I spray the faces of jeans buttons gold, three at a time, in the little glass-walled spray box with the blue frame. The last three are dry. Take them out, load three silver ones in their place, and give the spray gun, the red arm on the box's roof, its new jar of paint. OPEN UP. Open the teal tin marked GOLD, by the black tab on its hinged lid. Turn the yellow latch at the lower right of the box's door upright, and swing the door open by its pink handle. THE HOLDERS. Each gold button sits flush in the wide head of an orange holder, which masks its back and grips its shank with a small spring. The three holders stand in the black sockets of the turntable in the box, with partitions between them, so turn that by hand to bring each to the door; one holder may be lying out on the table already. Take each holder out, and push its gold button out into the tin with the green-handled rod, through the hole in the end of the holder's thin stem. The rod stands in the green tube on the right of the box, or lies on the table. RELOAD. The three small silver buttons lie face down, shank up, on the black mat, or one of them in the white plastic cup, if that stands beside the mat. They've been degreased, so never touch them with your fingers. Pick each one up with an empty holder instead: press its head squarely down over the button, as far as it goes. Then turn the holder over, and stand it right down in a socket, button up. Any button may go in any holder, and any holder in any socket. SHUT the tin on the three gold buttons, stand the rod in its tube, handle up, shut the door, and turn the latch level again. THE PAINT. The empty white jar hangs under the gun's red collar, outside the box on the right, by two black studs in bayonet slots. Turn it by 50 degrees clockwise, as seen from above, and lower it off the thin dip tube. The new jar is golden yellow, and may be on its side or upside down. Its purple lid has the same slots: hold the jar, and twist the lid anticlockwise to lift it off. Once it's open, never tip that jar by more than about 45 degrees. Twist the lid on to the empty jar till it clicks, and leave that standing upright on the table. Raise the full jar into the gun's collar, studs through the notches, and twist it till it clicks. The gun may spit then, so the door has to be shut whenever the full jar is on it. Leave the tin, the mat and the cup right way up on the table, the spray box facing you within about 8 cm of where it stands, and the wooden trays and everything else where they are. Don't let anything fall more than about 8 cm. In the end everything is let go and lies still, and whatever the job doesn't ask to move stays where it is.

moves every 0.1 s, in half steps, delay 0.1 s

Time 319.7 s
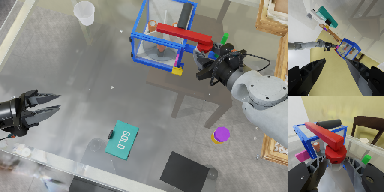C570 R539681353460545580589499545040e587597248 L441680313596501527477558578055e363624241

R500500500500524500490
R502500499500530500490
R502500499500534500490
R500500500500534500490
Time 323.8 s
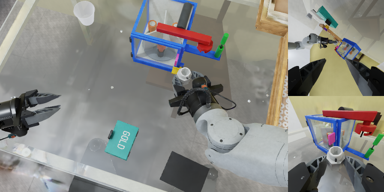C570 R525689335472544585595499532040e586601250 L441680313596501527477558578055e363624241

R448514463500470500490
R448520465500470500490
R451526466498470501490
R452532468498472501490
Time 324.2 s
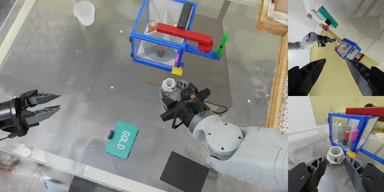C570 R514692327453544577585499553040e585601251 L441680313596501527477558578055e363624241

R454534469499474498490
R451536466499472498490
R451536466500472500490
R464542475500480500490
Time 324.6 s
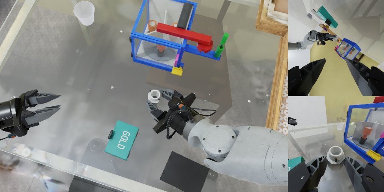C570 R503699321439545565573499569040e582604255 L441680313596501527477558578055e363624241

R476550482498486501490
R489540491498494501490
R497528497
R500512500500500500517
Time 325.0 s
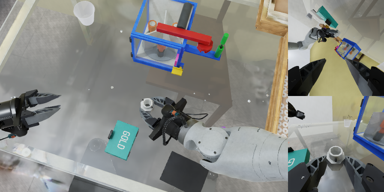C570 R499706318434545560567499575040e579609258 L441680313596501527477558578055e363624241

R501504502500500500517
R501500502500500500515
hold
hold
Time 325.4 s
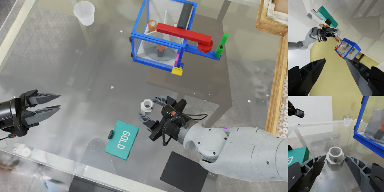C570 R499708318434545560567499575055e579609258 L441680313596501527477558578055e363624241

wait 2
R525470478
R550440455
R543458469
R519484493
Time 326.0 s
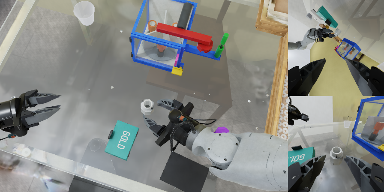C570 R504701313433545560566500575056e583605254 L441680313596501527477558578055e363624241

hold
hold
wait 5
R521500479
R543500461
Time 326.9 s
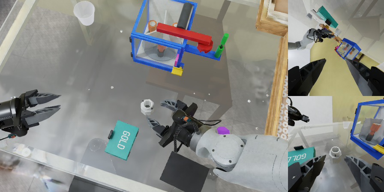C570 R506700311433545560566499575056e585602251 L441680313596501527477558578055e363624241

R555500453
R555496453
R553492452
R553490454
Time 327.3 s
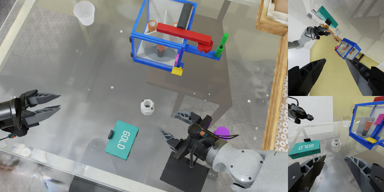C570 R515700303433545559566499575056e590600244 L441680313596501527477558578055e363624241

R553486454
R553482454
R552482454
R552482456
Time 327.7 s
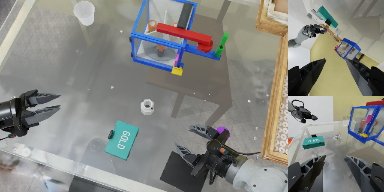C570 R526697291433545559566500575056e595596230 L441680313596501527477558578055e363624241

R552480456
R555480458
R553480458
R553480458
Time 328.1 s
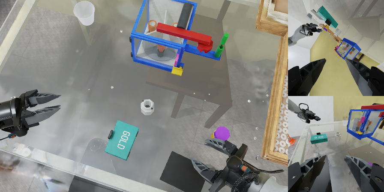C570 R536694281433545559566500575056e597592216 L441680313596501527477558578055e363624241

R534486480
R537480485
R545468475
R552456479e488436508
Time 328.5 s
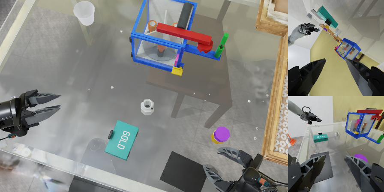C570 R544690275433544560567500575056e597586211 L441680313596501527477558578055e363624241

R550448492e485434504
R530462502
R511486503
hold
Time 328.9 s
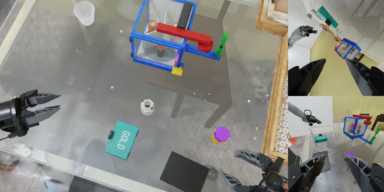C570 R551683273434545560567500575056e594577212 L441680313596501527477558578055e363624241

hold
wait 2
L505498503499498496500e501504498
L520490513497488488500e505514495
L541484526489476476500e511526489
